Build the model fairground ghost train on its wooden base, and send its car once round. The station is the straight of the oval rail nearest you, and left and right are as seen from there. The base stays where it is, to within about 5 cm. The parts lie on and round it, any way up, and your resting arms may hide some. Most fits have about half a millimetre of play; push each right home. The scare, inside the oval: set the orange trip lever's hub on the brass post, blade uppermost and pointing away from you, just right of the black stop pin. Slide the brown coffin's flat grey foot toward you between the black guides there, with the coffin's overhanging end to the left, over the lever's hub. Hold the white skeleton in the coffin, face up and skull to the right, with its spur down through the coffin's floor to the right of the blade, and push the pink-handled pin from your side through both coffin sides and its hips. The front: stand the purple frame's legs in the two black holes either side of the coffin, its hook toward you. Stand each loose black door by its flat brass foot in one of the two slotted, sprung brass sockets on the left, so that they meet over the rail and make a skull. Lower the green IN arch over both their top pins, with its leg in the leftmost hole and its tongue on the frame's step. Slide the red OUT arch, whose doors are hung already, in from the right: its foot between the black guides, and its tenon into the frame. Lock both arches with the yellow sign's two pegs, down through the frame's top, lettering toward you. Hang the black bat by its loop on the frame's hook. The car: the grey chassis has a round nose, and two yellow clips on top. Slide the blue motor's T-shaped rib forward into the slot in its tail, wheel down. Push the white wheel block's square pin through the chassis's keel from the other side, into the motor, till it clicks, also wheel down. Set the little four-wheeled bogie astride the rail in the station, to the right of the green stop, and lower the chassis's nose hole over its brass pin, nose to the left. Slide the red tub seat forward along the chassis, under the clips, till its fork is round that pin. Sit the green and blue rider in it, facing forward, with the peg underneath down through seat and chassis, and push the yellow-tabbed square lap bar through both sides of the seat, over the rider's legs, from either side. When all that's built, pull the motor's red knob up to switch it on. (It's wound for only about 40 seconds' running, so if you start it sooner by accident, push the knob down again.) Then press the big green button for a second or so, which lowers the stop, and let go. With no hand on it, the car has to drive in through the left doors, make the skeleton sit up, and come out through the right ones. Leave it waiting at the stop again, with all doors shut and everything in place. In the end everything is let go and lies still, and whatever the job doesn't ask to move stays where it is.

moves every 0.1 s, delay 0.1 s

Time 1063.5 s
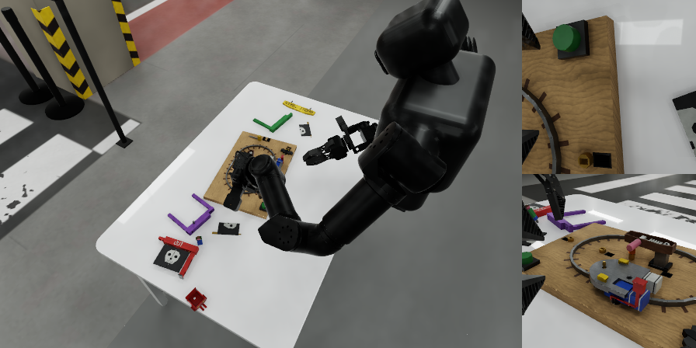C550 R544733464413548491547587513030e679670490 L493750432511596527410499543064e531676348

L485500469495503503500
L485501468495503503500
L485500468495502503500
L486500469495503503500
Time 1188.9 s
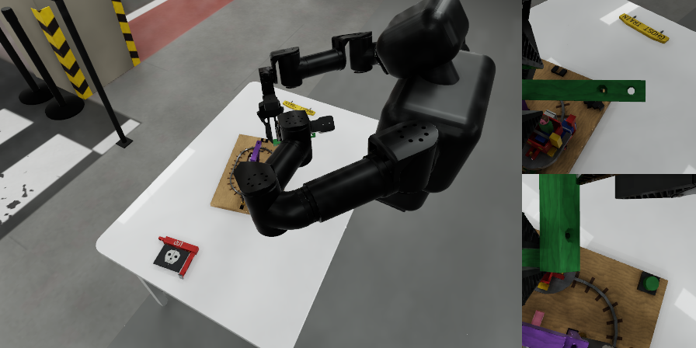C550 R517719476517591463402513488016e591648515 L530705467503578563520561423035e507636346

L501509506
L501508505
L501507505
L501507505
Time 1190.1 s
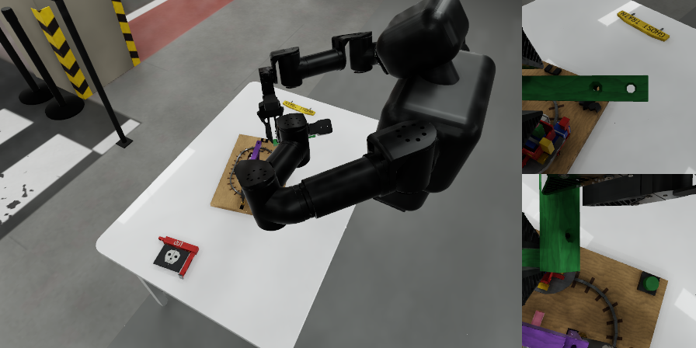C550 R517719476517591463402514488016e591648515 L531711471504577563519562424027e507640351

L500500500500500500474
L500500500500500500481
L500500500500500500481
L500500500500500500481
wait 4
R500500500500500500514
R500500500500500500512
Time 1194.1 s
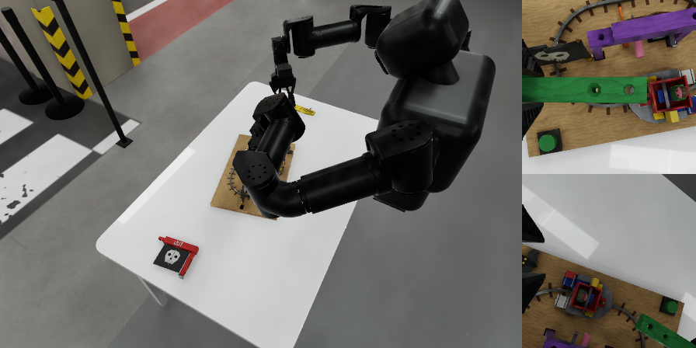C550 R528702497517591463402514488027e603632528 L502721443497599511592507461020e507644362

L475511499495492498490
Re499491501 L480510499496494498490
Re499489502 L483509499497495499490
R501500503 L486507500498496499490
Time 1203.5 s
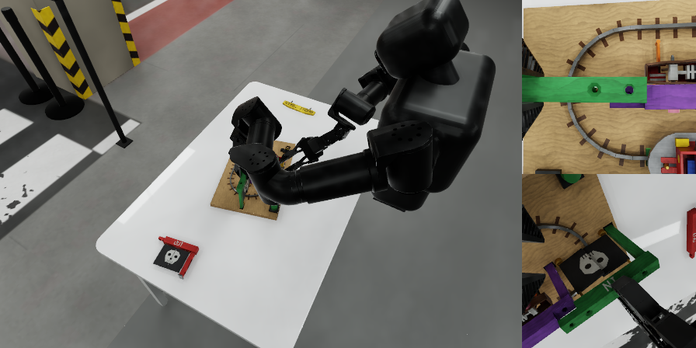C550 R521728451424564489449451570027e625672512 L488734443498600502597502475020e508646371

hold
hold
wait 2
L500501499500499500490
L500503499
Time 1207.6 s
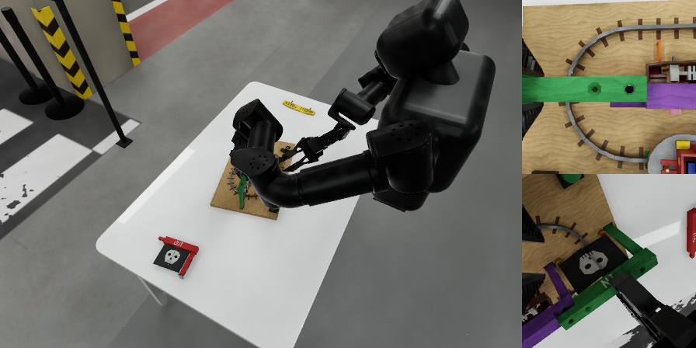C550 R521728451424564489449451570027e625672512 L488735443497600504597504476020e509647370

L500505499
L500505499
L500505499
L500505499
L500505499
L500505499
L500505499
L500504499
L500504499
L500505499
L500505499
L500502499
L500500499
L501498499500501499490
L500496499
L499498500
L499500500
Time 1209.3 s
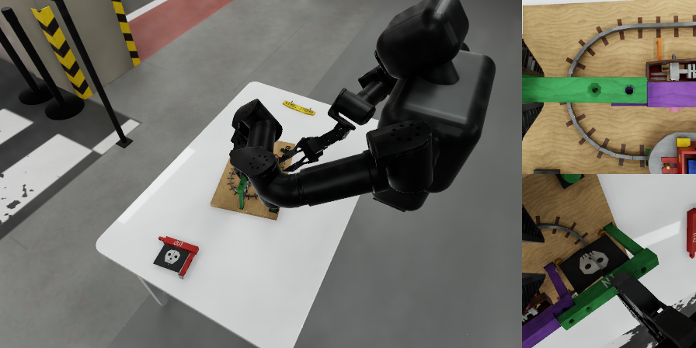C550 R521728451424564489449451570027e625672512 L488735443498600504597503475020e508647370

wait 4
L499502500
L498503500500499500490
L498504500
L498505500
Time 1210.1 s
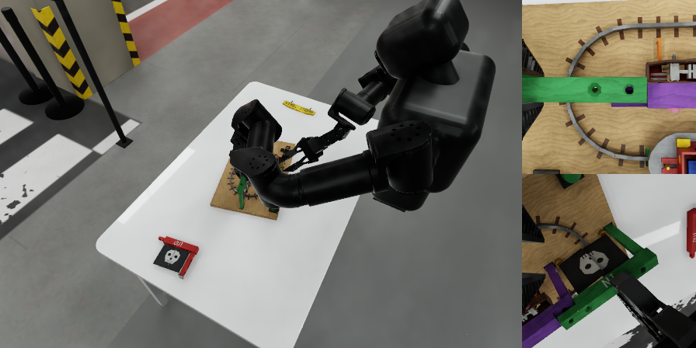C550 R521728451424564489449451570027e625672512 L488735443498600504597503476020e509647370

L499505500
L499505499
L500504499
L500504498
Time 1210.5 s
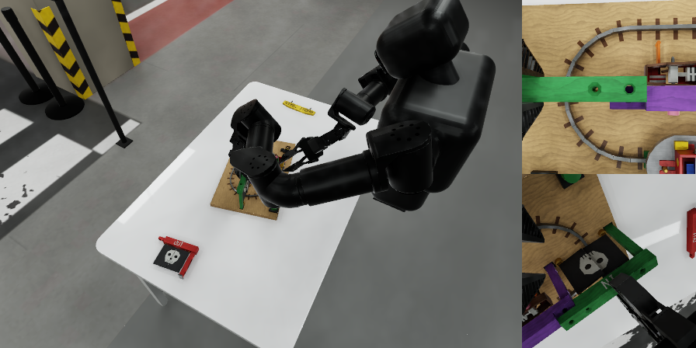C550 R521728451424564489449451570027e625672512 L487735443498600504597503476020e509647370

L500504498
L500504499
L500504499
L500504498
L500504498
L500504499
L500504499
L500504498
L500504498
L500502499
L501500499
L501498499500501500490
L501496499
L501498500
L501500501501500500490
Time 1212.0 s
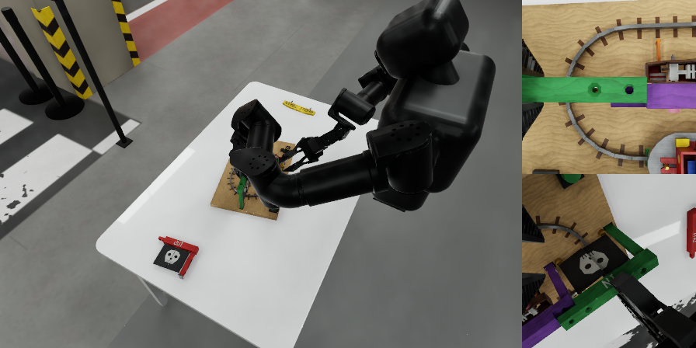C550 R521728451424564489449451570027e625672512 L488735443498600504597503475020e508647370

L500500501
hold
L500499502
L500499502
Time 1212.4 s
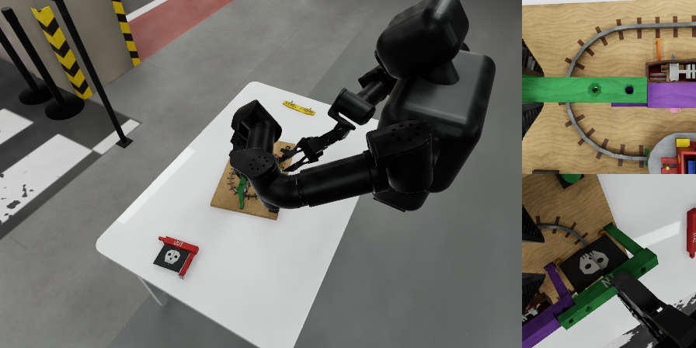C550 R521728451424564489449451570027e625672512 L488735443498600505597503476020e509647369

L500499502
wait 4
L500501501
L500503502499500500490
L500504501
L500505501
L500505500
L501505500
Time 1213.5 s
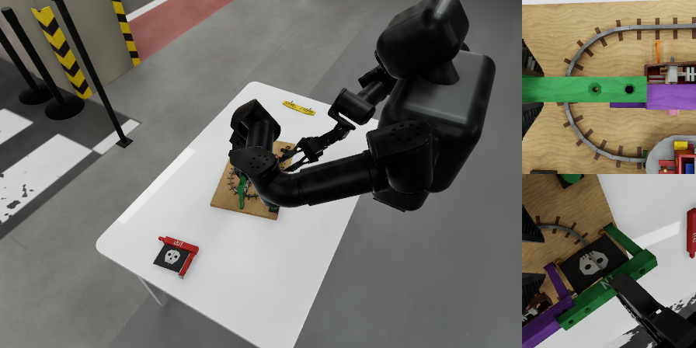C550 R521728451424564489449451570027e625672512 L487735444499600504597502476020e509647370

L501504500
L501504500
L501504499
L501504499
L501504499
L501504499
L501504499
L501504499
L501504499
L501504499
L501504499
L501502499
L501500499501501500490
L501498499
L501496499
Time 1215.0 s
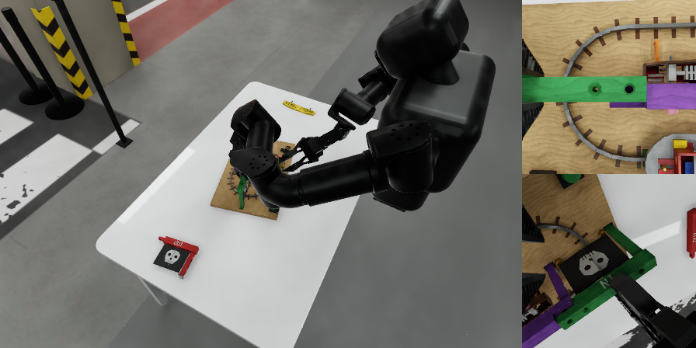C550 R521728451424564489449451570027e625672512 L488735444499600505597502476020e509647370

L500497499
L499499499
L498501499
hold
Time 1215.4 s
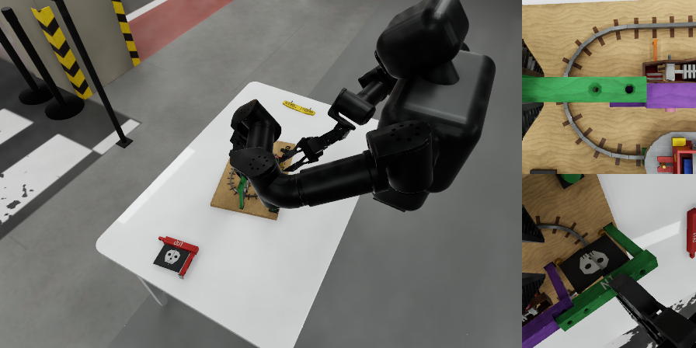C550 R521728451424564489449451570027e625672512 L488735444499600505597502475020e508647369

hold
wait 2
L499501499501500500490
L498503499
L498504499
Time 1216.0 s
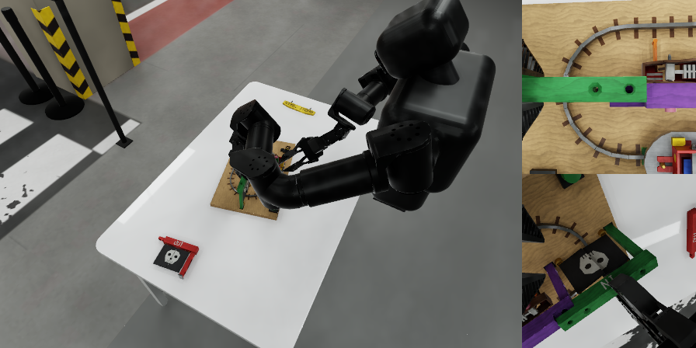C550 R521728451424564489449451570027e625672512 L488735444500600506597502475020e508647369

L498506499
L499505499
L500505499
L501505498
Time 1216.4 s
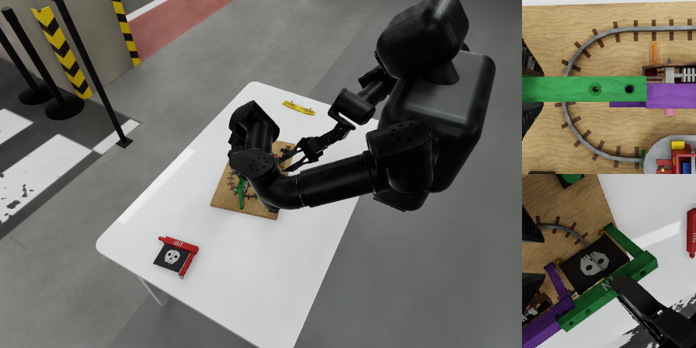C550 R521728451424564489449451570027e625672512 L487735444499600507597502476021e509647368

L501505498
L501505498
L501505498
L501505498
L501505498
L501505498
L501505498
L501505498
L501505498
L501505498
L502503498
L502500498501501500490
L503498498
L503496498501500501490
L503498499
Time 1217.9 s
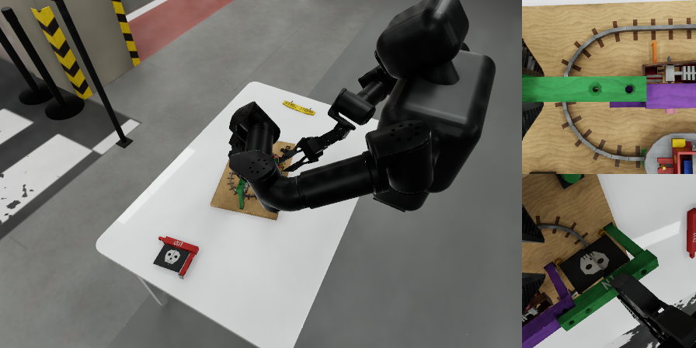C550 R521728451424564489449451570027e625672512 L487734443498600508597504475021e509647367

L503501499
L502501499
L502501499
L502500499
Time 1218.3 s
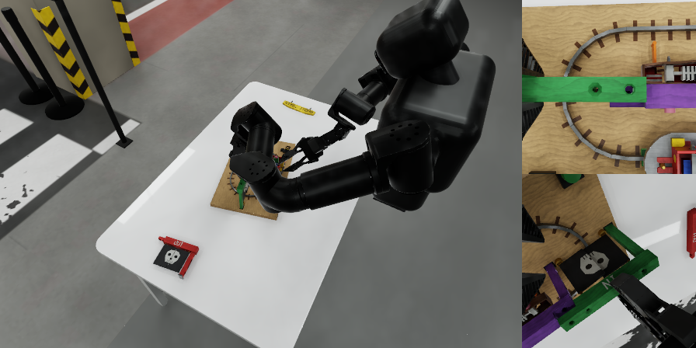C550 R521728451424564489449451570027e625672512 L488734443498600508597504475020e509648367

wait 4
L501502499
L501503499501500499490
L500504499
L500504499
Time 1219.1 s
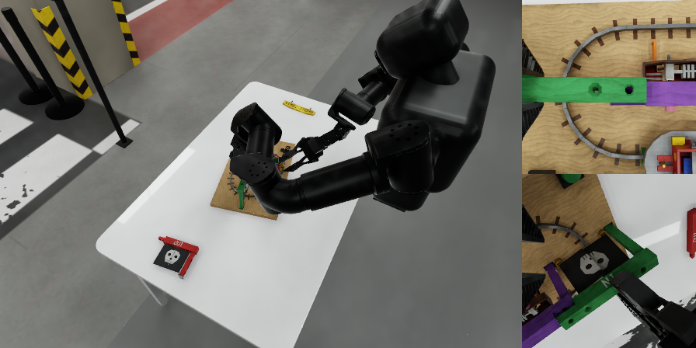C550 R521728451424564489449451570027e625672512 L488735443498600509597504475020e509648366

L500504500
L500506500
L500505499
L500505499
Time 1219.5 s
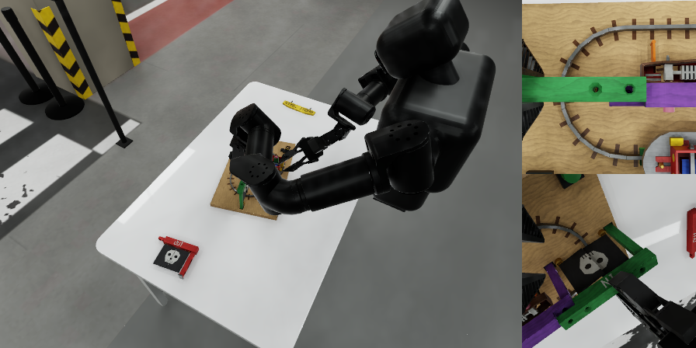C550 R521728451424564489449451570027e625672512 L488735443499600510597503476020e509648366

L500505499
L500505499
L501505498
L501505498
L501505499
L501505499
L501505498
L500505498
L500505498
L501505499
L501505499
L500502499
L500500499500500499490
L500498499
L500496500500501499490
L499497501
L498500501
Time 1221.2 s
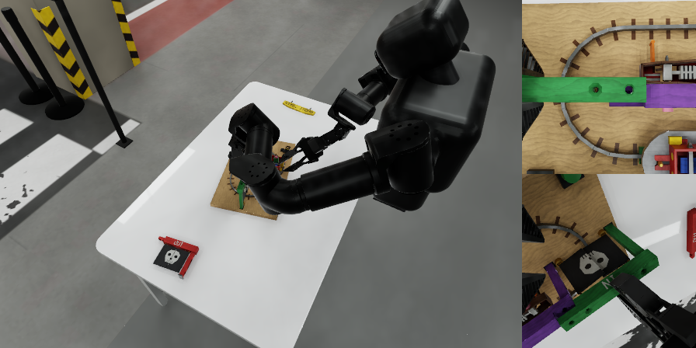C550 R521728451424564489449451570027e625672512 L488734443500600510597502475020e509648366

L498502500
hold
hold
hold
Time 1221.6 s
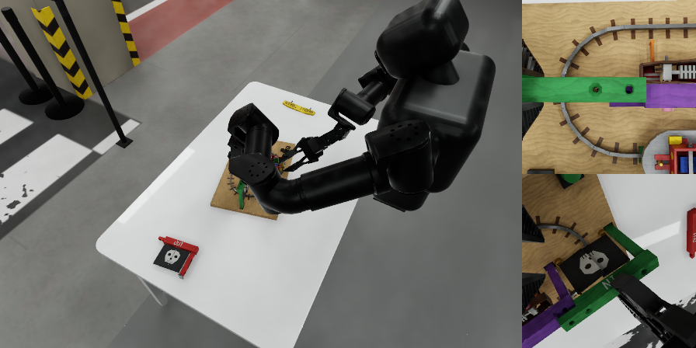C550 R521728451424564489449451570027e625672512 L488735443501600510597502475020e509648366

L498502500
L498503500501499500490
L498505500
L498505501
L498505500
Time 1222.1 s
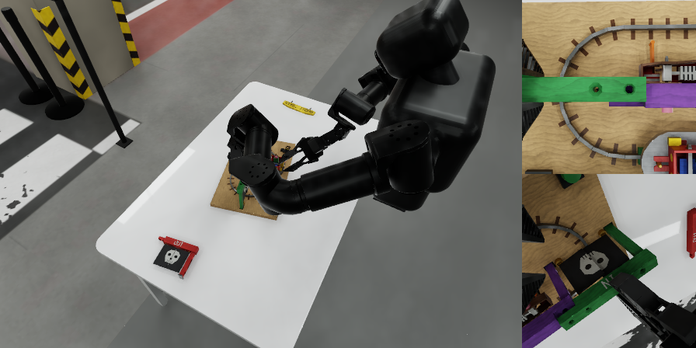C550 R521728451424564489449451570027e625672512 L487735444501599511597501476020e509648366

L499504500
L499504499
L499504499
L499504499
